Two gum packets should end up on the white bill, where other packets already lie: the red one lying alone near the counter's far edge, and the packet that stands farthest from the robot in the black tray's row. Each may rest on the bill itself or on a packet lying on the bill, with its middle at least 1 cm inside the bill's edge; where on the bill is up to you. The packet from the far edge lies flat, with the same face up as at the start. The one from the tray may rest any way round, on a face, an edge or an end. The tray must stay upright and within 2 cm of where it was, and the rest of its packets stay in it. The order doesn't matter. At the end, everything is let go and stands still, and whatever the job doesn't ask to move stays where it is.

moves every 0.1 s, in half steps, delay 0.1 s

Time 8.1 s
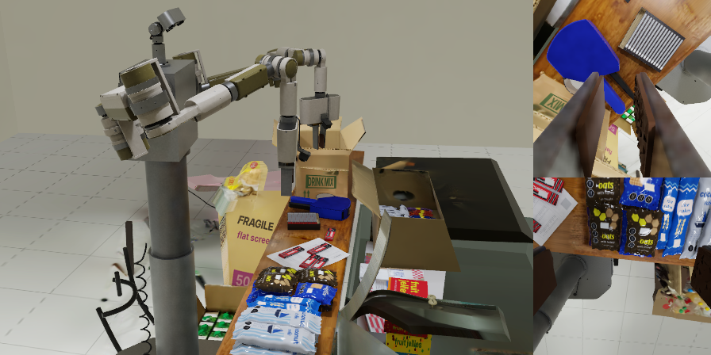C520 R516635605500600501492501400084 L547648735500600499414500449018

L506522478500512500500
L504518484502510500500
L502522488502510500500
L502526488500512500500
L502530488500512500500
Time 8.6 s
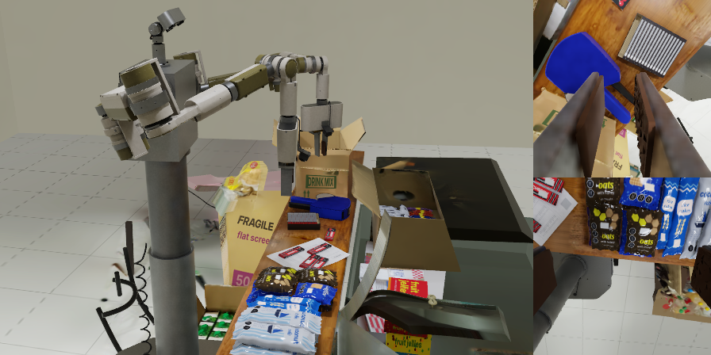C520 R516635605500600501492501400084 L548653731500600499410500457018

L502530488500512500500
L502530488500512500500
L502528488502512500500
L502524490502510500500
L502524492500510500500
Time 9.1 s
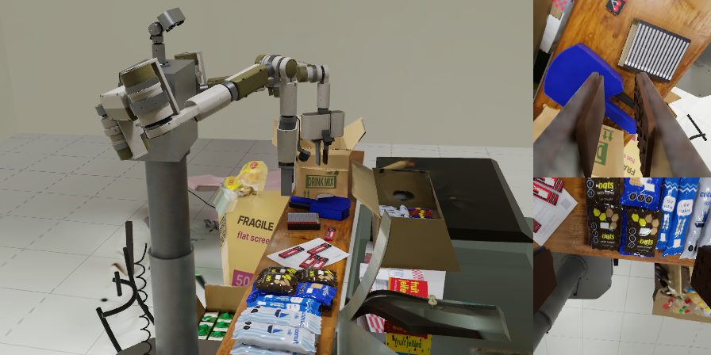C520 R516635605500600501492501400084 L549660728500600500406500467018

L502528494500512500500
L500530492500512500500
L500530492500512500500
L500530494500512500500
L500530492502512500500
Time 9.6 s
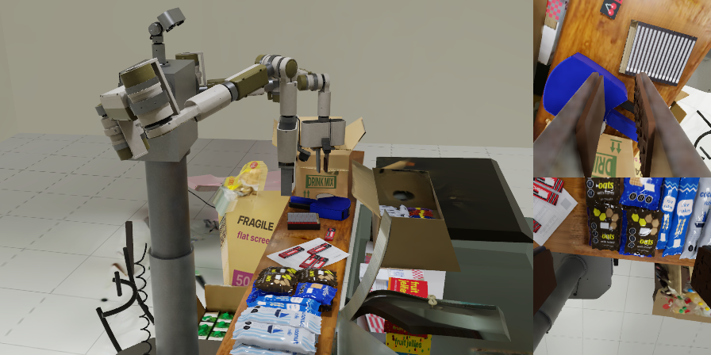C520 R516635605500600501492501400084 L549667727500600499403500477018

L500526492502510500500
L500526494500510500500
L502528496500512500500
L500530494500512500500
L500532494500510500500
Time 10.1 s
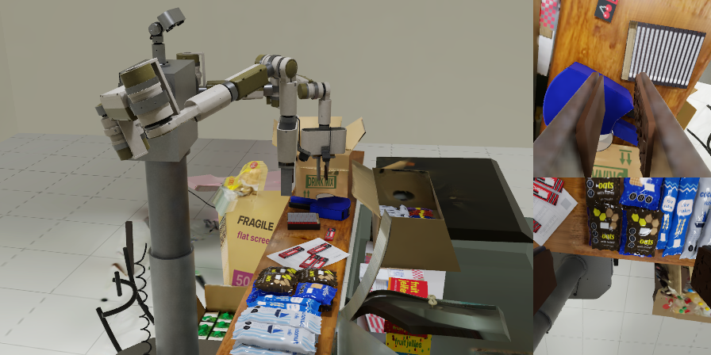C520 R516635605500600501492501400084 L550673725500600499401499487018

L500532494500510500500
L500530494500510500500
L500526494502510500500
L500526496
L498530496
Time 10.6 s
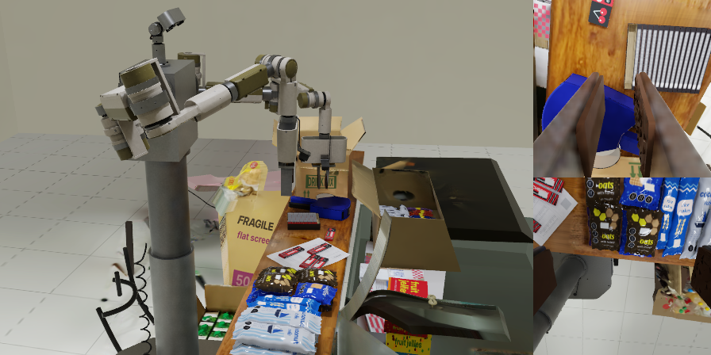C520 R516635605500600501492501400084 L550680724499600500400499495018

L500530498
L500530496
L498532496
L498532498
L500530498
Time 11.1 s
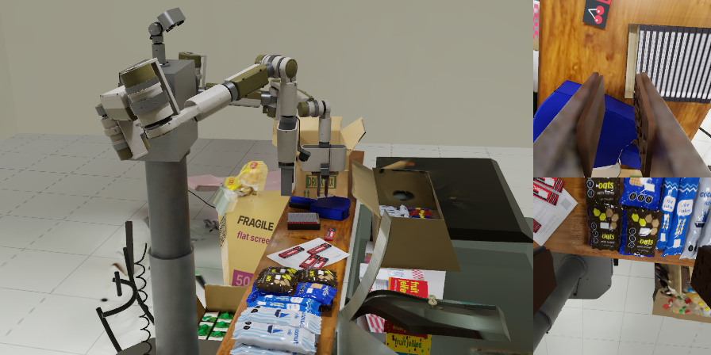C520 R516635605500600501492501400084 L550688724499600500400499495018

L500528496
L498518498
L498516498
L500520498
L498522498
